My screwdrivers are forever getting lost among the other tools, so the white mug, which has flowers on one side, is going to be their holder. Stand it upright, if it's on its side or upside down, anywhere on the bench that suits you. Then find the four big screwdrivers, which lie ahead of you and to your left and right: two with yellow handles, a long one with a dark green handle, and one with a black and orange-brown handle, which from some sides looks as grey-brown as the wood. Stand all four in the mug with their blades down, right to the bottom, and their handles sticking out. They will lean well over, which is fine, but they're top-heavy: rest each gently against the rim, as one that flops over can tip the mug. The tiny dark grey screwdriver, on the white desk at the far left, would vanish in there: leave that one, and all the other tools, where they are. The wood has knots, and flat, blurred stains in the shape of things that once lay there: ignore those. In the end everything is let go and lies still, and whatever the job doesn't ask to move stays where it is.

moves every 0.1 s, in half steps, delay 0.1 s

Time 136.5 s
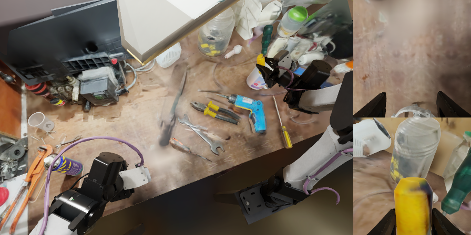C565 R586635374442516580573468560033 L459656274513590542530537412048

L497502503
hold
L498504499
hold
hold
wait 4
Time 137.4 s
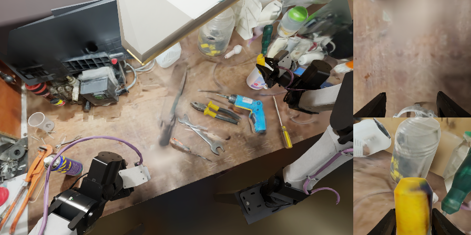C565 R586635374442517580573468560033 L459656275512590543531538413048

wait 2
R500498500499500502522
R501498498500500500522
R499498497500498500520
hold
R503496493
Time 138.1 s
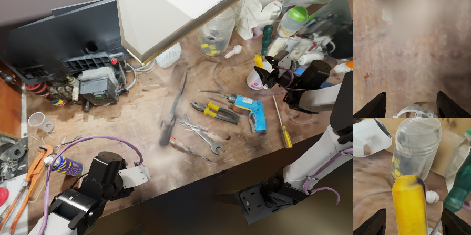C565 R586636373441517579573469561053 L459656275512590543531538413048

R507494488
R512492479503498499505
R519488473503498499505
R527488463500498500500
R531494454497498501500
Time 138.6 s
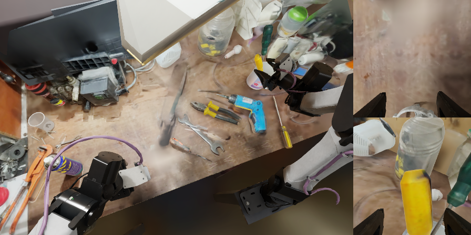C565 R587636369440517578573471562057 L459656275512590543531538413048

R523502440485496505500
R515506433476494508500
R491510428466494510500
R471514425458494514500
R453524426452494514500
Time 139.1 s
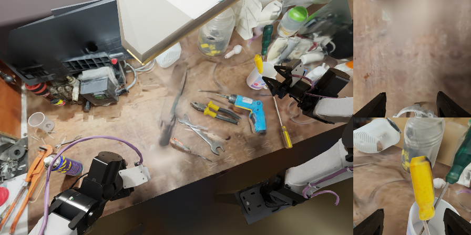C565 R590635357439525575573482565057 L459656275512590543531537413048

R443528431450492513500
R435530436450492508500
R431534439447494503500
R432534442447496499500
R436534443448496497500
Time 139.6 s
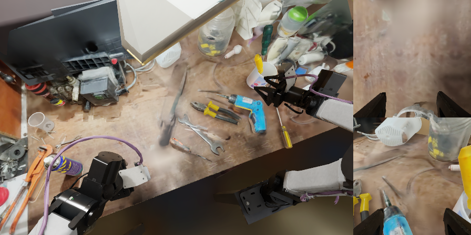C565 R577636346433541562569504572057 L459656275512590543531538413048

R439532446449496493500
R442528452450498491500
R442520456454498486500
R442514461455498485500
R443514463458498482500
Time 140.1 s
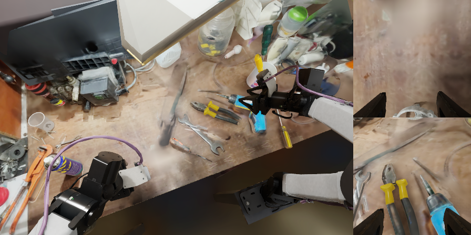C565 R563641336432559543565522573057 L459656275512590543531538413048

R445514464457500479500
R446514462460500476500
R447512465461500474500
R447512465464500471500
R449514465465500469500
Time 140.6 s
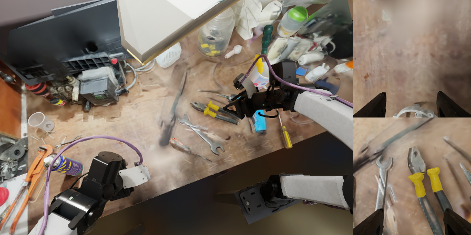C565 R548642328439576523563530572057 L459656275512590543531537413048

R449520465464498467500
R450526463464498465500
R450524463466498461500
R451522462469496458500
R452520464474496458500
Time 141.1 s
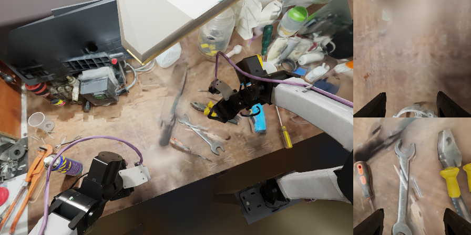C565 R534643321454589502563531571057 L459656275512590543531537413048

R454522465474494456500
R457522462478494453500
R457522462480492452500
R458520460483490450500
R459520461485490449500
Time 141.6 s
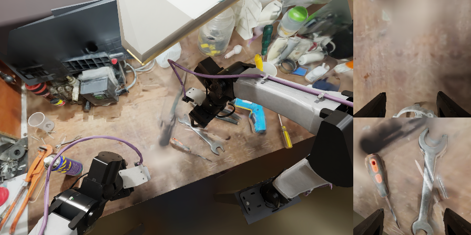C565 R519646314477596488562524575057 L459656275512590543531537413048

R462518464489490451500
R466518465491488451500
R475516471493490457500
R480516473494490459500
R488514476497492464500
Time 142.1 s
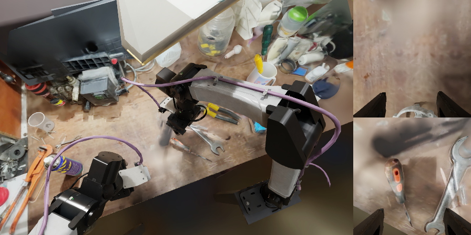C565 R506648309499598483558515580057 L459656275512590543531537413048

R491514479497492469500
R496512483498492471500
R499512487499494474500
R501512487499494476500
R503512486498494478500
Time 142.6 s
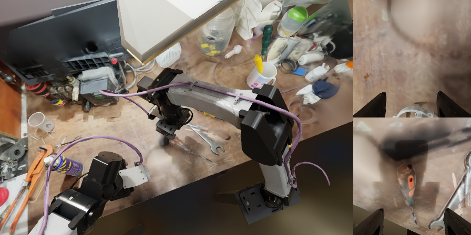C565 R500649306510598483554509583057 L459656275512590543531537413048

R504512489500496478500
R506512490500496478500
R506510490499496480500
R506512490499496480500
R505512491499496480500
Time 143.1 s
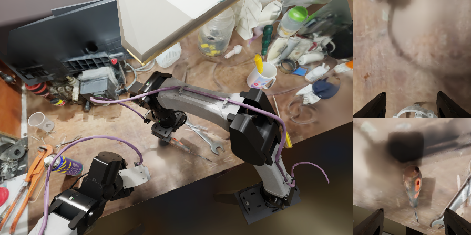C565 R498649304515597483552506585057 L459656275512590543531537413048

R504512491500494483500
R507512494499496485500
R511510494499498485500
R513508499499498487500
R513508499501498487500
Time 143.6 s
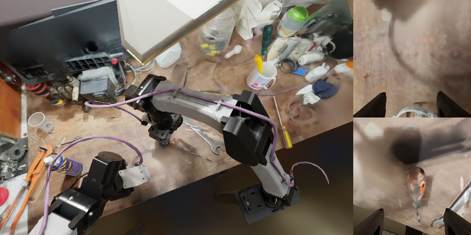C565 R496650303518597484551505586057 L459656275512590543531537413048

R513510499501498487500
R513510499501498487500
R511508498500498489500
R509504499498500493500
R505500498
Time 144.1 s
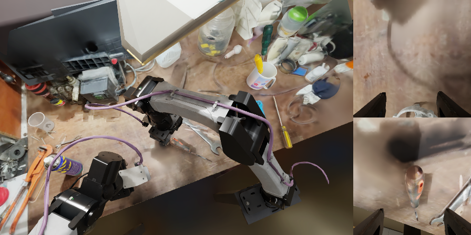C565 R498651303523596484551502586057 L459656275512590543531537413048

hold
hold
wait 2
R497514503501500503500
R493528506504500506500
R499546504504500506500
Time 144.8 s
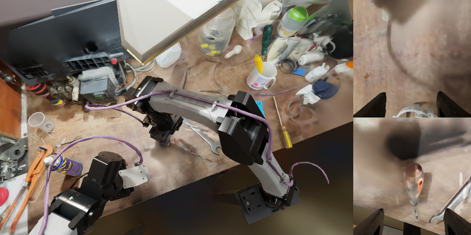C565 R498652303523596484551502586057 L459656275512590543531537413048

R504556501
R502550501502500505500
R499542502504500506500
R499534504504500506500
R502532501502500505500
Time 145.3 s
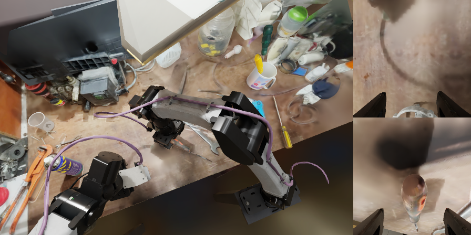C565 R501661302524596483551502586057 L459656275512590543531537412048

R499526502502500505500
R500524500
R499520502
R502520501
R500518500
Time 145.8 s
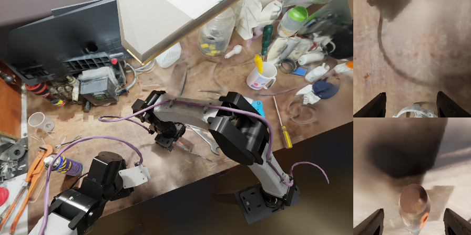C565 R501665301524596484551502586057 L459656275512590543531537412048

R502518501
R502518501
R503516499501500503500
R502512501
R500508500
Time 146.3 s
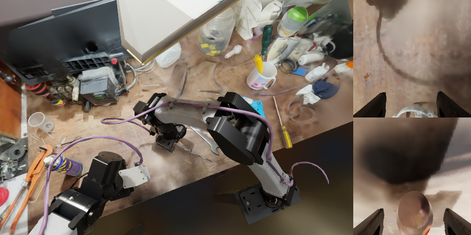C565 R502667301524596484551502586057 L459656275512590543531537412048

R502506501
R502506501
R503506499
R502506501
hold
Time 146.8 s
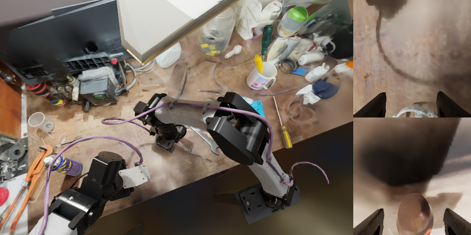C565 R502668301524596484551502586057 L459656275512590543531537412048

hold
hold
hold
R500496500
R500496500
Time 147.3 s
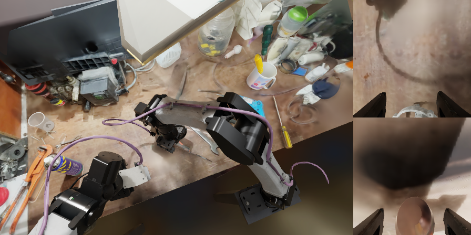C565 R502669301523596484551502586057 L459656275512590543531537412048

R500496500
R499494502
R499494502
R499494502500500500460
R499496502500500500460
R499496502500500500461
R498496499500500500473
R501496498500500500473
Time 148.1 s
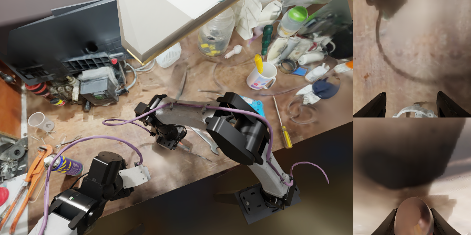C565 R502669301523596484551502586028 L459656275512590543531537412048

R503496499498500499473
R502480501501502498490
R501466503503504499490
R508440512511512504490
R515416523521520508490
R532400529529528513490
R552400533534534513490
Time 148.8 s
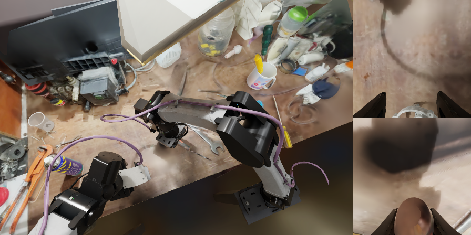C565 R503658302518598490556498583028 L459656275512590543531537412048

R566412534534538511490
R565418538536540512490
R561424543537538514490
R560424545539538515490
R561426547539538515490
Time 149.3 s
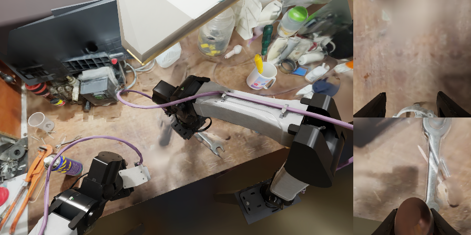C565 R517640306508599508574489566028 L459656275512590543531537412048

R562426550541538516490
R564428551539538515490
R565430553538538517490
R563436554538536517490
R561440554537534514490
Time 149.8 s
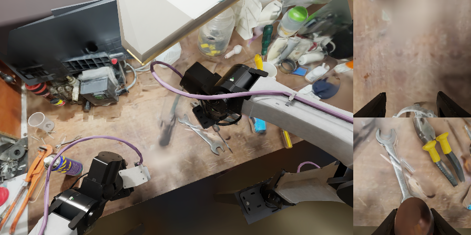C565 R532624312502596528589486544028 L459656275512590543531537412048

R554446553537532514490
R550448554535530514490
R551452556535530516490
R550450558537528516490
R552450561537528516490
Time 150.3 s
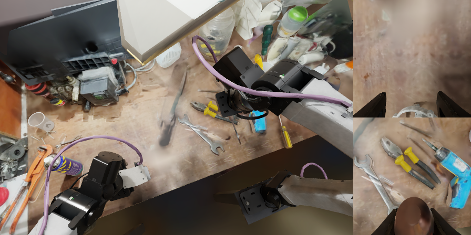C565 R544615318501590544596487524028 L459656275512590543531537412048

R551448563539528515490
R550446564539528515490
R552448565541528516490
R553448568541526516490
R555446568541526516490
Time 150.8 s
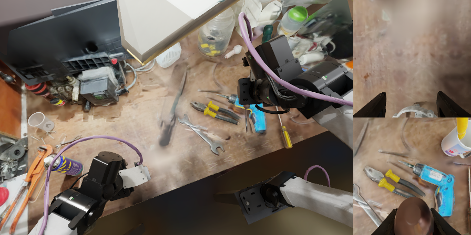C565 R555609324503582557600493505028 L459656275512590543531537412048

R556444571543526517490
R555444573543524517490
R555446573543524517490
R554446572545522517490
R553446574545522517490
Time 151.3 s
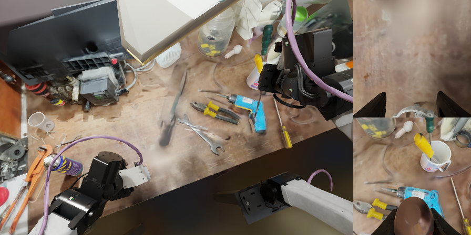C565 R571603332511571570598502482028 L459656275512590543531537412048

R555446573547522516490
R558444576549522517490
R561444575549522517490
R563442576551522518490
R562442578552524516490
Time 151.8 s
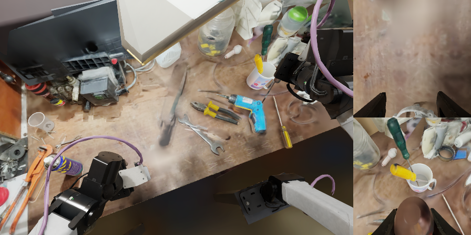C565 R585601340520559578593514466028 L459656275512590543531537412048

R562450578552524516490
R564458578550524515490
R565466575548524514490
R564466572546524514490
R554468566545520511490
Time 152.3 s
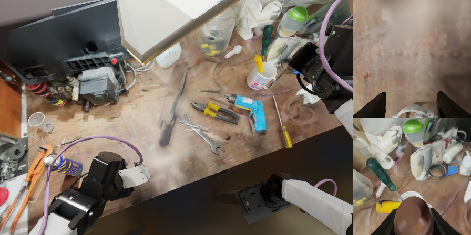C565 R598601349531547583584527453028 L459656275512590543531537412048

R550472560541518510490
R541474550538514506490
R536476546535514505490
R529476541533512504490
R526478538531512503490
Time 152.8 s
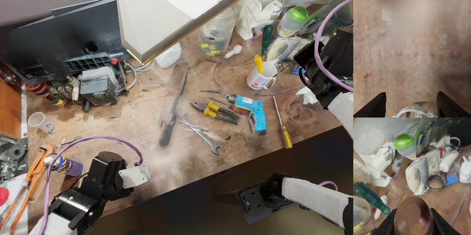C565 R605604355536540584578537449028 L459656275512590543531537412048

R526478534527512502490
R525480529525510501490
R521480528525510501490
R520482525525510501490
R518482526523510500490
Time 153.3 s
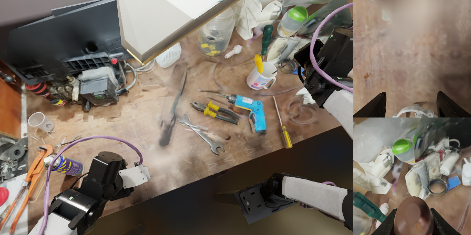C565 R607606358539537584574541447028 L459656275512590543531537412048

R518484524523510500490
R517484524522508500490
R515488521520508499490
R515486521518506498490
R514480518519506496490
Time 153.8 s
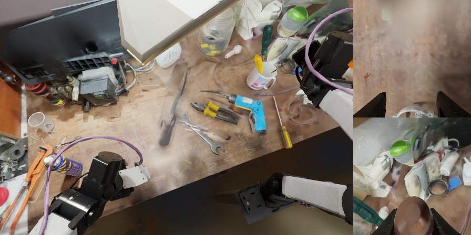C565 R608608359540536584573543447028 L459656275512590543531537412048

R512478518519506496490
R511476515519504496490
R511476517518504498490
R509476516516504498490
R508476514516504498490
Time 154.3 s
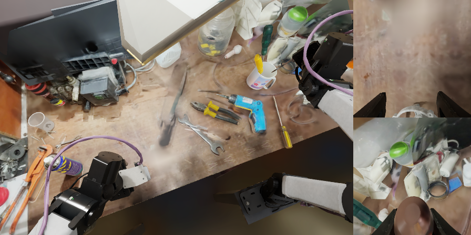C565 R609609360542535584572544446028 L459656275512590543531537412048

R506474511514502497490
R503476508513502499490
R502482505509500499490
R500490504
hold
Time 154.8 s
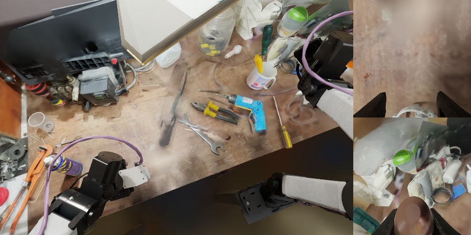C565 R610606361543529586572547448028 L459656275512590543531537412048

hold
hold
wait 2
R497494497510502495490
R493488491521506489490
R486506492521506489490
